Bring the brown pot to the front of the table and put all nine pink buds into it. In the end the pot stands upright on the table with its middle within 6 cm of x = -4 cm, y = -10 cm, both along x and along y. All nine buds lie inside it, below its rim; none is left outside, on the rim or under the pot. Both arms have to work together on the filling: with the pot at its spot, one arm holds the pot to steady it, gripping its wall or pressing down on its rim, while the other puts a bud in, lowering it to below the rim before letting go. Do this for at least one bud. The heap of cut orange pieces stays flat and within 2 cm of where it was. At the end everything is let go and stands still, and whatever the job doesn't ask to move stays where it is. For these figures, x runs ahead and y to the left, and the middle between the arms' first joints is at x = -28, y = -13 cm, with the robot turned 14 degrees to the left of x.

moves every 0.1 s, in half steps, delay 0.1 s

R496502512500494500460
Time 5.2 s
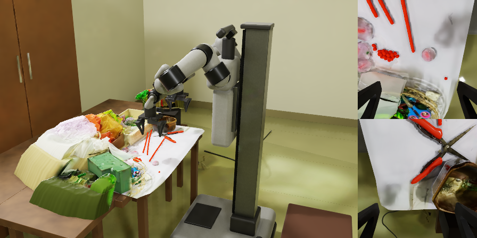C521 R495675747500600500407499537090e566588779 L463677664503600499593497463089e489589593

R493504526500488500460
R489506548499468503462
R486506560498448505482
R484510582500434504500e523470493
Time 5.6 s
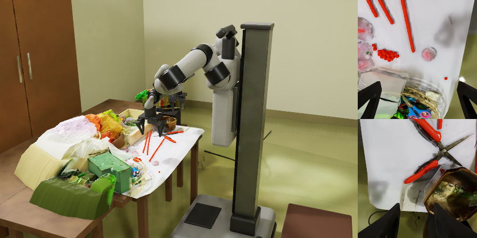C521 R492676752497600496401497513036e568585778 L463677664503600499593497463089e489589593

R480514594500428504500e506486498
R479514591501424508500
R476516574498422512500
R489528552497430508500
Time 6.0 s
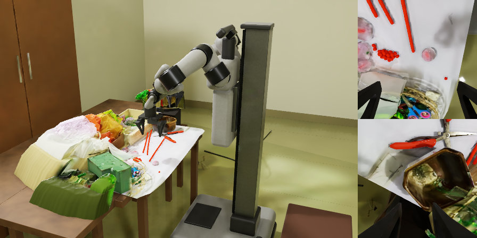C521 R487677771493600494409491459036e568584778 L463677664503600499593497463089e489589593

R489530532499436507500
R489528515499446507500
R489528511498458505500
R494528507499474503500
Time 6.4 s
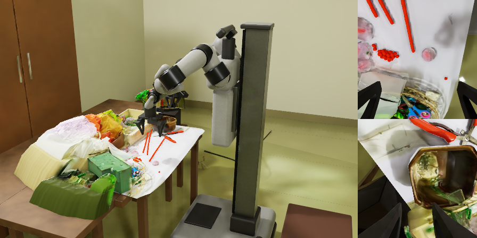C521 R486682777491599490433487427036e564590780 L463677664503600499593497463089e489589593

R494526502499486503500
R498516496498494501500
R499508498
hold
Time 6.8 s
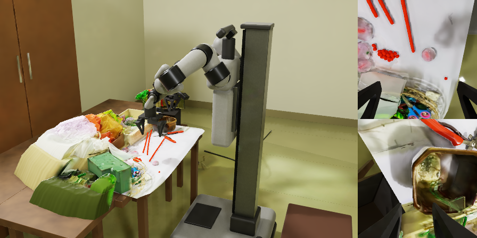C521 R485684777491599489438486423036e561593780 L463677664503600499593497463089e489589593

hold
R500504500
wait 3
R500522500
R499542503
R497568497
R493580494
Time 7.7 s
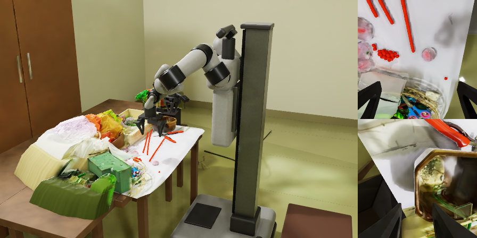C521 R485690778491599490438486423036e560596780 L463677664503600499593497463089e489589593

R494564490
R495542489
R494516496501500502465
R492504501501500502465
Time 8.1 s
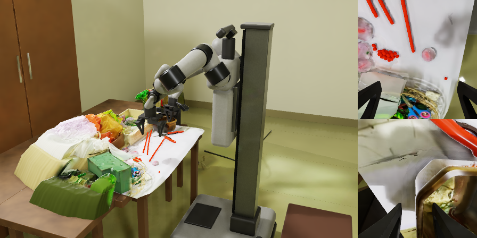C521 R484702777492599489438486423021e557604780 L463677664503600499593497463089e489589593

R496498502499500503479
hold
hold
hold
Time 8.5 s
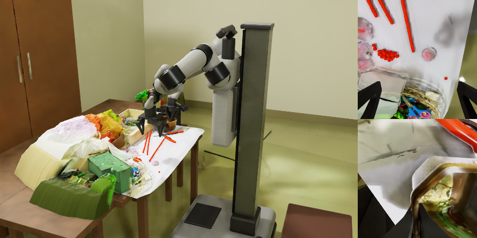C521 R484702777491599489438486423004e557604780 L463677664503600499593497463089e489589593

hold
R509494505 L501510497500510500460
R521488513 L502520495500520500460
R550488533 L506532489500544500474
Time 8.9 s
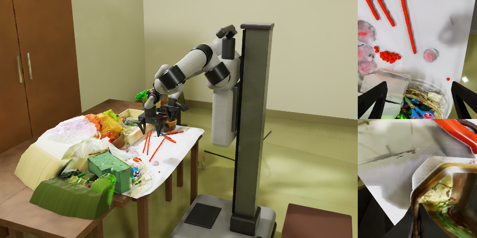C521 R485702777491599488438485423004e559603780 L464679665502600500590498456055e490589593

R572490550 L504534483500564500494
R578476544 L505536481498576501500e514474498
R570460528 L499532481499582503500e508478503
R541446490 L497530486502586504500
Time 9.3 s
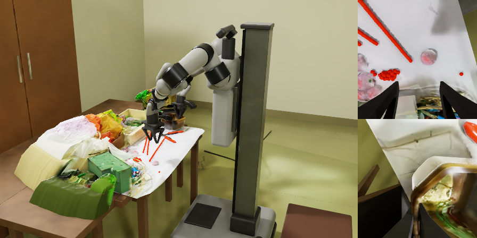C521 R498700784491599489438486423004e565597781 L466686662504600499561497421047e492587592

R520440470 L496528495503588503500
R501456428503494501497 L501534491501586502500
R492472400503486501497 L501536493501586502500
R482482382500474500497 L502534495503586501500
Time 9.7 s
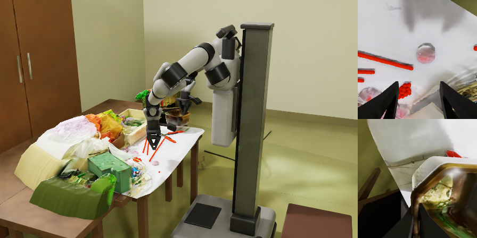C521 R503691774492599489440487421004e571589779 L466692659502600499502499400048e490587594

R472488379500464500497 L501532497503588501500
R464490381503460501497 L501534497501584502500
R465490372501458502497 L504534498500578500500
R470492368499458503497 L504528498502564499500
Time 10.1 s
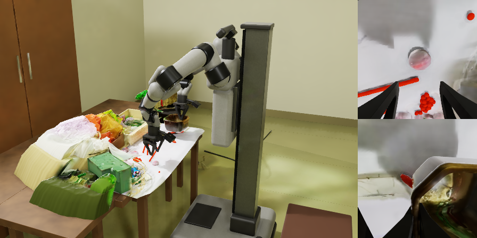C521 R498690747496599488463487408004e565593779 L467700657500600499438499422048e485592598

R468492368499458503497 L503526501502552499500
R468496368498458501497 L504524498500532500500
R468500368499460503497 L506524498500518500500
R475524391496470502497 L506514498500506500500
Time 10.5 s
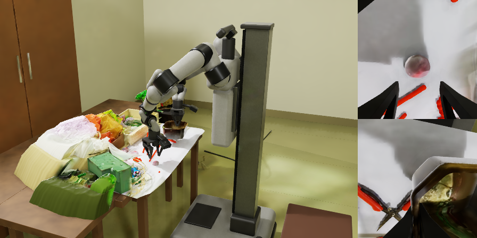C521 R492691723499599487489487401004e553604778 L466704658498600500420499440048e483595601

R484544418498480501497 L505508496
R495554461500490500497 L505504496
R503546481 L505504496
R501530493 L506504498
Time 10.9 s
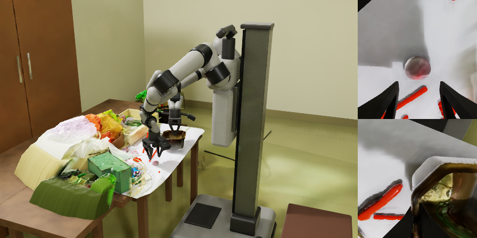C521 R491699713500599486498486401004e545613775 L467704658498600500420499441048e483596601

R498518494 L505504496
R497506493 L503504497
R500502494
R500502496
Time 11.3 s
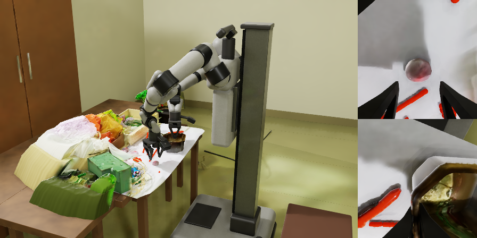C521 R490702712500599486499486401004e545615774 L467705657499600500420499440048e483596601

R500502496
R503502497
R503502497
R503502497
hold
L502504499
L504508498
L503510497
L499510498
L497510499
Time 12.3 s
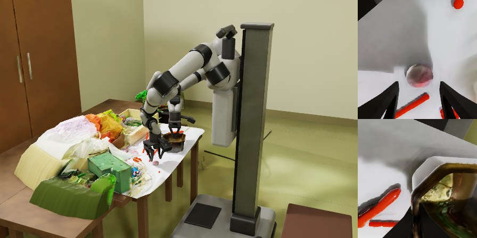C521 R490702712500599486499486401004e545615774 L468707656499600499420499440048e483597601

L499510498
L501510497
L499508498
L500508500
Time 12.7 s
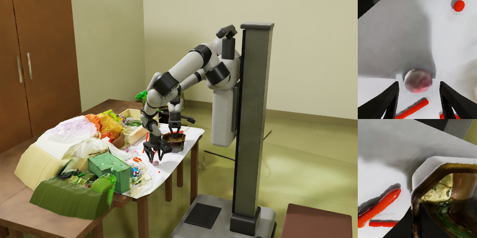C521 R490702712500599486499486401004e545615774 L468708656499600499420499440048e483598601

L499510503
L499512503
L499508503
L498508501
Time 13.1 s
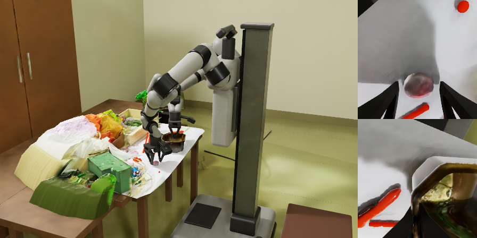C521 R490702712500599486499486401004e545615774 L468710656499600499420499440048e482599601

L496508502
L498510501
L499510503
L500500500
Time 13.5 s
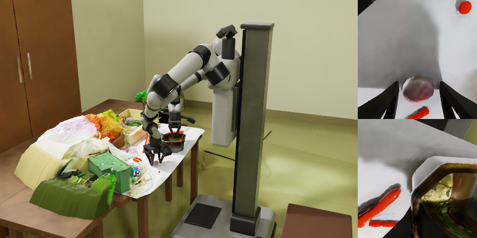C521 R490702712500599486499486401004e545615774 L468711655500600499420499440048e482600602

hold
L500498500
L500496500
L500496500
L500496500
L500496504500500500461
L499496507502502499461
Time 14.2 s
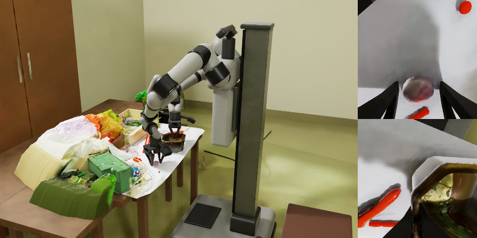C521 R490702712500599486499486401004e545615774 L468711655500600499420499440041e482600602

L496498506501502502475
L496496506501502502494
L495496504501502502494
L497496503501502502494
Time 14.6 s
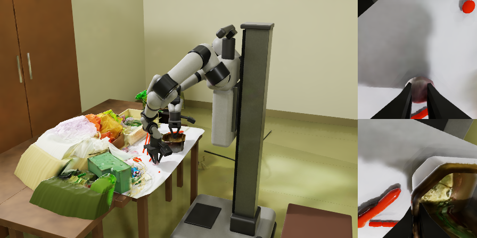C521 R490702712500599486499486401004e545615774 L469711656500600500420500440016e482600602

L497496503
L496496502
L496498502
hold
L498484501
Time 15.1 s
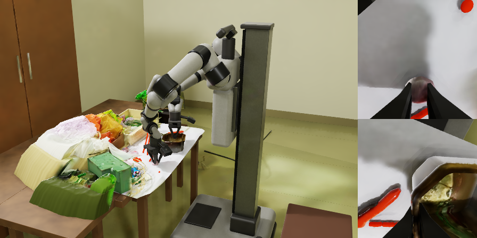C521 R490702712500599486499486401004e545615774 L468711656500600499420499441016e482599601

L498470501
L502434506502510499490
L502408506500520500490
L518402538500546500490
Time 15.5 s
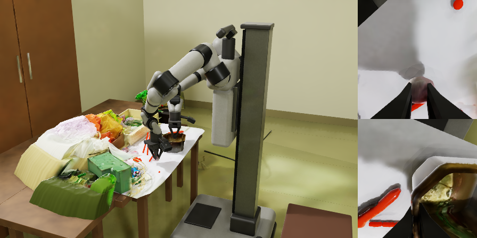C521 R490702712500599486499486401004e545615774 L469703657500600500416500445016e483596601

L533414564501568502490
L557440598502570499490
L566462615502562499490
L565482612502552499490
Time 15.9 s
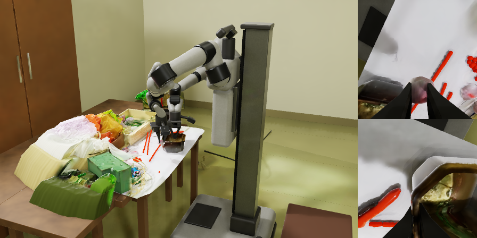C521 R490702712500599486499486401004e545615774 L478688673500600499401500488016e479591610

L563490606503548501490
L550504581501530502490
L540514566500514500490
L520522533
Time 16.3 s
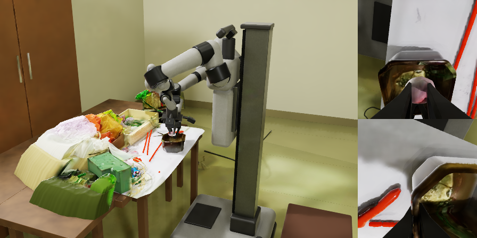C521 R490702712500599486499486401004e545615774 L488687691499600501401499511016e472596624

L510522513e496504528
L507516501e499496513
L500506500
L494496507
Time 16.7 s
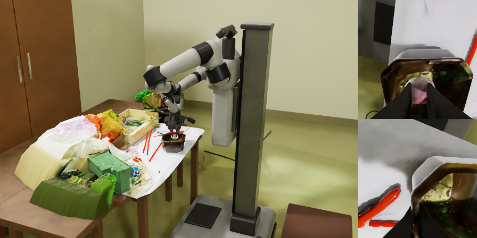C521 R490702712500599486499486401004e545615774 L491691691500600499401500512016e472598628

L496498506
L498498505
L496498506
L497498503
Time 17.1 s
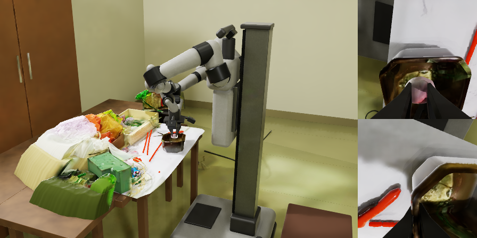C521 R490702712500599486499486401004e545615774 L490691691500600499401500512016e472597629

hold
hold
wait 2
L496516502
R500502496 L491534506
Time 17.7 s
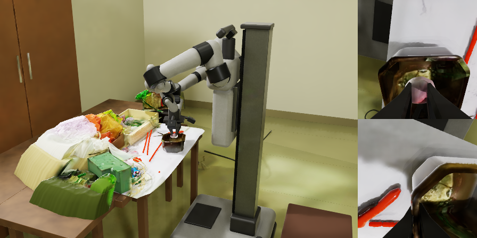C521 R490702712500599486499486401004e544615774 L489691692500600500401500511016e471599629

L491556504
L503570501
L509558494499502498519
L512540493497502499519
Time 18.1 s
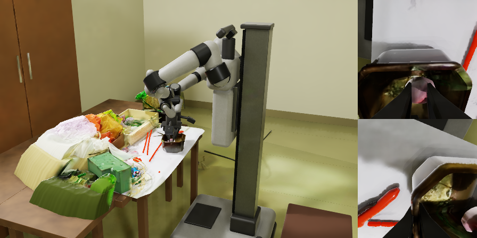C521 R490702712499599486499486401004e544615774 L487702693499600500401499511019e471604631

L509518494497500499515
L505510496
L504506494
L504506494
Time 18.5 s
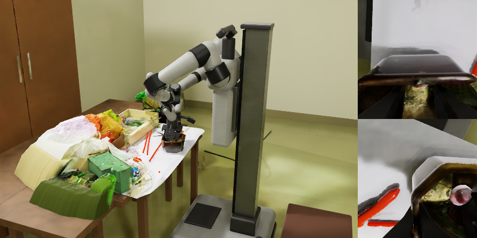C521 R490702712499599486499486401004e544615774 L487703693500600500401500511033e471606632

L504506494
L504506494
L505504496
L502504495
L503502497
hold
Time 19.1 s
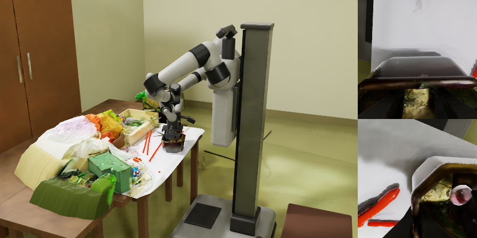C521 R490702712499599486499486401004e544615774 L488704693499600500401500511033e471606632

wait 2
L500486500
L500470500
L496442502
L488420503
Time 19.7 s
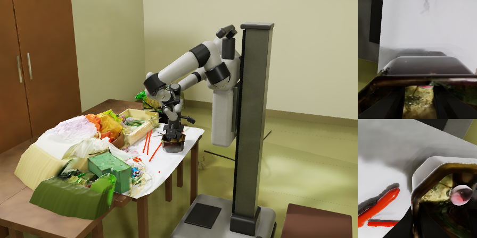C521 R490702712499599486499486401004e544615774 L490700692502600498401502511033e471604631

L452428500504488505521
L426446493502476504521
L393472481501470502513
L368488478501468502500
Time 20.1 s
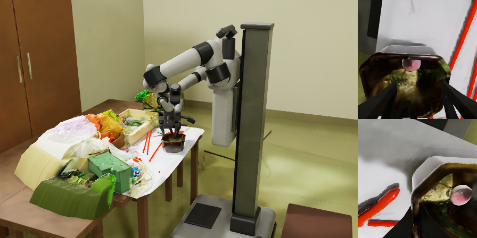C521 R490702712499599486499486401004e544615774 L479689692501600500400501499053e472596627

L357508472499468503500e501494491
L366516473498470501500e497502508
L380528482501470502500
L394534495503470501500
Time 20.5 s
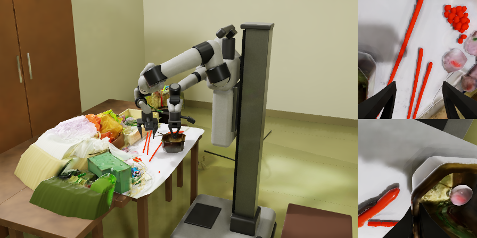C521 R490702712499599486499486401004e544615774 L450692685499600498403499476054e471597626

L432548497502478499500
L456554498502486499500
L483542507
L491526510
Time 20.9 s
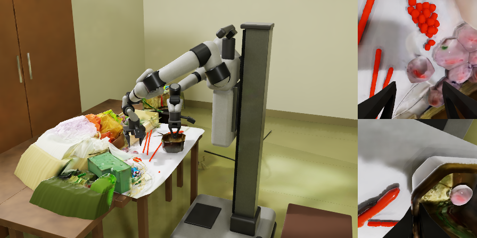C521 R490702712499599486499486401004e544615774 L440702683499600498406499465054e470603630

L496508510
L495498509e499492509
L494494507e500488506
L499496503
